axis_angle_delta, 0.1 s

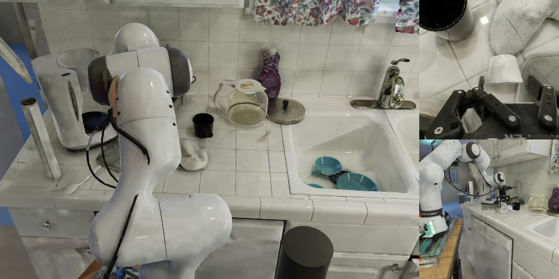R 561 390 212, 5 -31 -95, -100 -1 -5, 73. Camera -381 -305 1095, 69 37 -62, 48 -88 0

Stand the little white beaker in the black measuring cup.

position: 0.3 0.3 0.0; rotation: -0.18 -0.98 -0.01 0.3; gripper: 7.3
